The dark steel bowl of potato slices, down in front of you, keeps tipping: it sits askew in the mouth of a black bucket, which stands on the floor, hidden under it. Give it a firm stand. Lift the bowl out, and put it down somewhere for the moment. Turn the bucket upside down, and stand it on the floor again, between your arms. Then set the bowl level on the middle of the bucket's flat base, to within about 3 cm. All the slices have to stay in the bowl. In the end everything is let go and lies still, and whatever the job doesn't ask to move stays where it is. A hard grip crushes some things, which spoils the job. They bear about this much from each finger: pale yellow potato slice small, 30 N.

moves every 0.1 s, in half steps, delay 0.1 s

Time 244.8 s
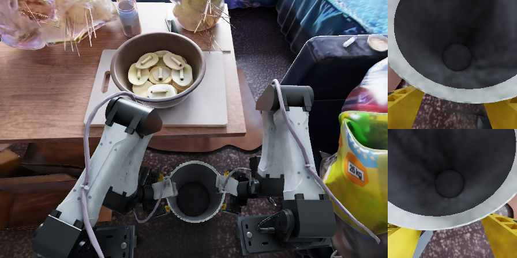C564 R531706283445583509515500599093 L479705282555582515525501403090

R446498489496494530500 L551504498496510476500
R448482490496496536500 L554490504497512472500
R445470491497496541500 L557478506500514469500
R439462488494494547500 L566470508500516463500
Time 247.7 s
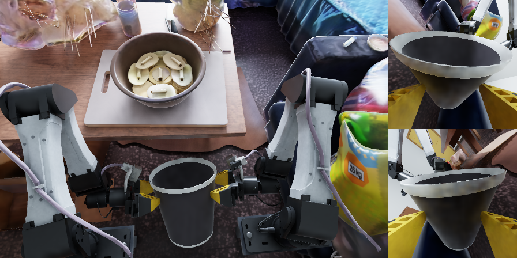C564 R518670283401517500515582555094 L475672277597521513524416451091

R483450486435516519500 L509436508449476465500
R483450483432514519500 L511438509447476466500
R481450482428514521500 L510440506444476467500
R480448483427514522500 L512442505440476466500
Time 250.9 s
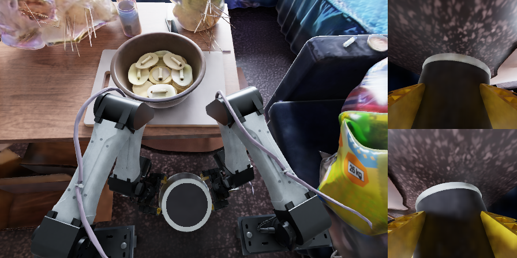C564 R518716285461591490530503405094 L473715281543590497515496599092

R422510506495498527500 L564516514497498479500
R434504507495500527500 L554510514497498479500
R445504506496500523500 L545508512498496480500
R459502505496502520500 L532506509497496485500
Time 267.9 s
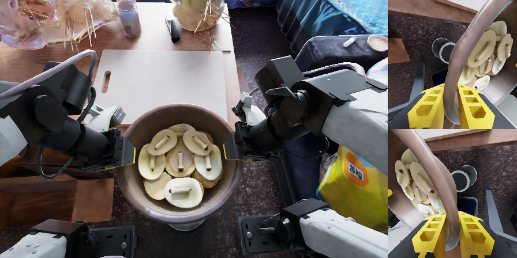C564 R523616286456590494590544506015 L465616282542591501591458509015

R513552482510498498490 L504556483508500499490
R512554489508500496490 L503558490508500499490
R511556491505500497490 L501562490
R509560495508498496490 L498564493
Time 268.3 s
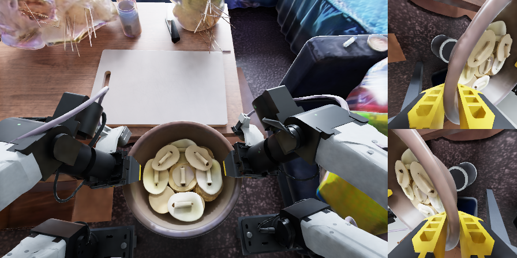C564 R524628282456590495589544506015 L466628278542591503590458508015

R508558499508498496490 L497562497
R509564495 L498568493
R508570494 L496574492
R508566494 L496572492
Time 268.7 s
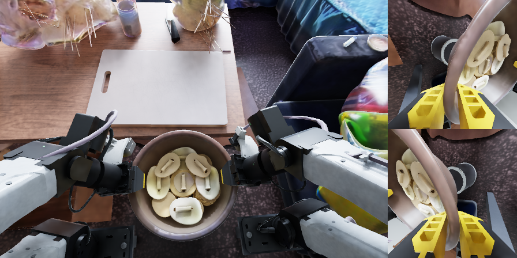C564 R524639281455589498589545507015 L466639277543590505590457507015

R509566492 L496572489
R509570495 L496576489
R509550495 L495554491
R509544492497498495490 L495548488
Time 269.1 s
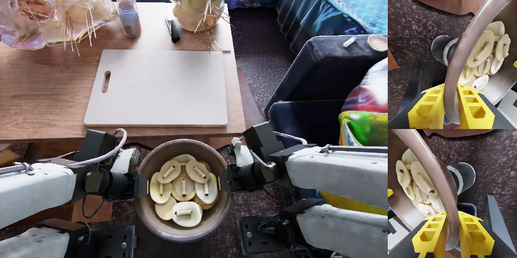C564 R524653279455589498589545507015 L467653275544590505590456507015

R508548496 L495552491
R507554501 L494558495
R508550496 L495552491
R507532495 L495534491
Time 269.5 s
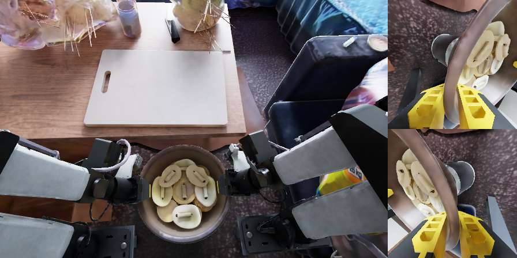C564 R524662279455589498589545508015 L467662275544590506589456507015

R507528498 L492530494
R507526504 L493530499
R506528505 L493530499
R505520507 L492522501
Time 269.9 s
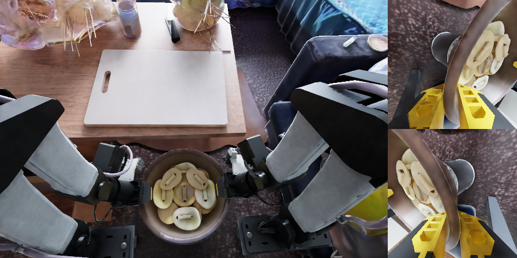C564 R525666278455589497589545507015 L467666274544590505589456507015

R505518507 L492518501
R505518509 L492518504
R505518512 L491520505
R505518512504498495490 L492520506
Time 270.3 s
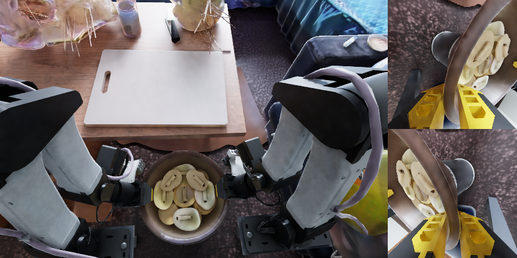C564 R524669277455589496589545507015 L467669274544590504589456508015

R504516514504498495490 L491518508
R504512514504498495490 L491512508
R504506514504498495490 L491508508
R506504515505498497490 L491504508
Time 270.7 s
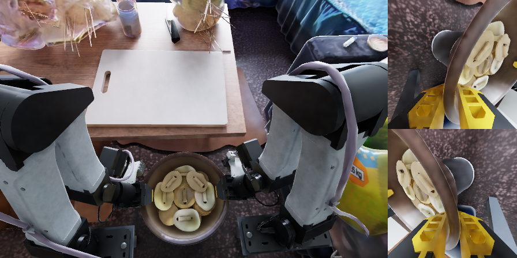C564 R525671277455589496589545506015 L467671274544590503589456508015

R504502517507498495490 L491504508503500505490
R506502515507498495490 L491504508503500505490
R506502515507498495490 L492504509
R506502515505498497490 L492504509
R504502514504498495490 L492504506
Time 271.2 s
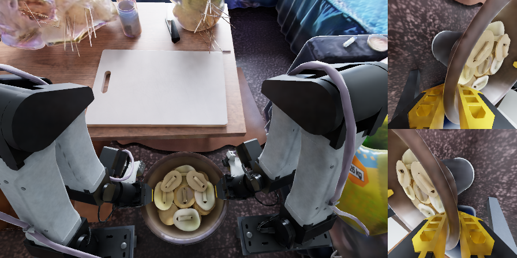C564 R524671278455589496589545507015 L467671274544590504589456507015

R505502509504498495490 L492502504
R505502504 L493502499
R506502502 L494502498
R506502502 L494502498
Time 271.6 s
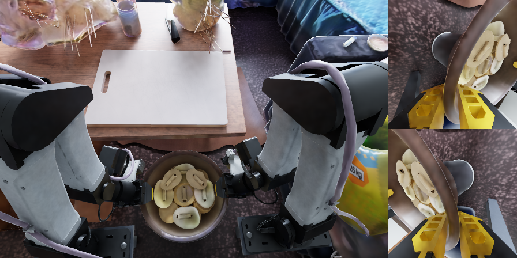C564 R524671279455589497589545508015 L467671275544590505589456508015

R506502502 L494502498
R506502502 L494502498
R506502502 L494502498
R506500502 L496502499
R504502501 L494502501
R504502501 L494502501
R504502498 L496502502
R504502498 L496502502
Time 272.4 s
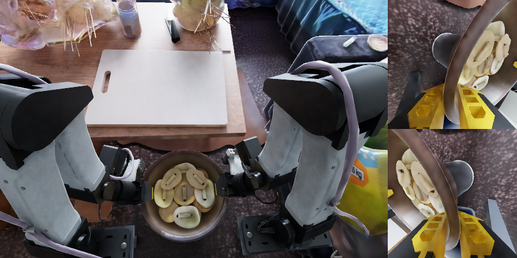C564 R524671280456590497589544508015 L467671276544590505589456507015

R504502498 L496502502
R504502498 L494502501
R504502498500500497537 L496502499500500503538
R504502498500500497537 L496502499500502503538
R498500496499500502526 L501498498498500499526
R480492493494502513500 L523490498497500485500
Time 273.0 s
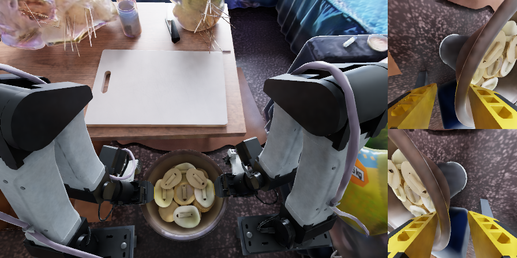C564 R528672280465594500593535510050 L462673276534594506594466506051

R475490492493502518500 L528488497498500480500
R475490492493502518500 L529488496498500480500
R476492491494502516500 L528488497497500482500
R487478494494502513500 L516476493496500483500
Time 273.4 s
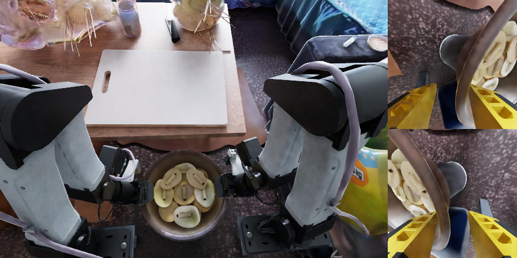C564 R527672280462592500592538510051 L463672276537593507593463506051

R501464493494502510500 L505462494497500487500
R509452502499502507500 L496450505502500491500
R511450512505498507500 L491448508506504492500
R514450509506494505500 L489448509508504494500
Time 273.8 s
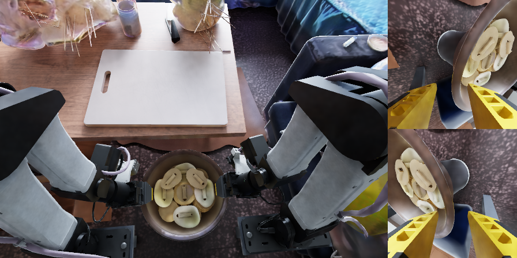C564 R529665278460591496591540504051 L462666273539592503591461511051

R512448510506494505500 L491446511509506495500
R508444515509492505500 L494442513509508495500
R505440522510494506500 L496438520512508495500
R500432528513494506500 L498430530514508496500
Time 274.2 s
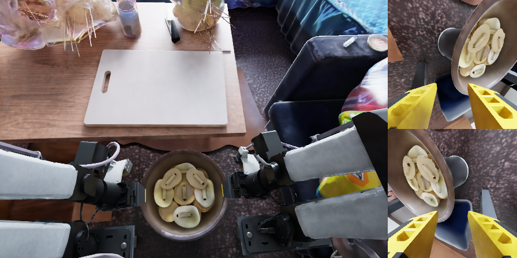C564 R532657276460591494591540504051 L459657270540592500591460512051

R497424531513494506500 L501424533514506496500
R496428530513494506500 L503426534514506496500
R496432530512496505500 L501432533514504496500
R495456525509496505500 L504454529512504495500
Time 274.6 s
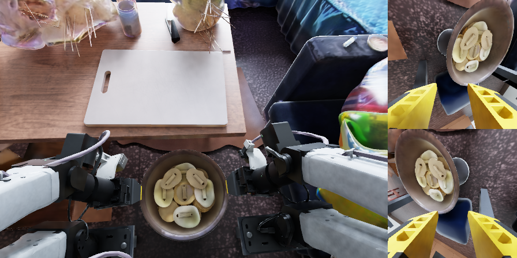C564 R533647277459591495591541505051 L459648271540592501591460510051

R495474525509498505500 L504472527511504496500
R496486517505498504500 L506484521507504495500
R496488515 L506486518505502497500
R494488516505498504500 L506486518505502497500
